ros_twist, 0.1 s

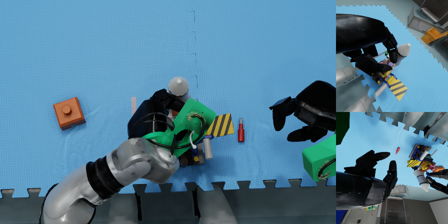R 284 -208 189, -15 34 -93, 67 72 16, 18, tips -2 70 133, -2 95 131, -43 38 56. L 329 -22 181, 20 -62 -76, -94 -33 3, 11, tips 11 -78 130, 11 -92 130, -37 -38 67. Camera 79 29 1040, 29 -2 -96, -7 -100 0

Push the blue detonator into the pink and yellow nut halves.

right_twist: {linear: {x: 0.000, y: 0.000, z: 0.000}, angular: {x: 0.00, y: 0.00, z: 0.00}}
right_gripper: {position: 0.025}
right_thumb: {thumb_x: 0.000, thumb_y: 0.000, thumb_z: 0.000}
right_index: {index_x: 0.000, index_y: 0.000, index_z: 0.000}
right_middle: {middle_x: 0.000, middle_y: 0.000, middle_z: 0.000}
left_twist: {linear: {x: 0.000, y: 0.000, z: 0.000}, angular: {x: 0.00, y: 0.00, z: 0.00}}
left_gripper: {position: 0.000}
left_thumb: {thumb_x: 0.000, thumb_y: 0.000, thumb_z: 0.000}
left_index: {index_x: 0.000, index_y: 0.000, index_z: 0.000}
left_middle: {middle_x: 0.000, middle_y: 0.000, middle_z: 0.000}
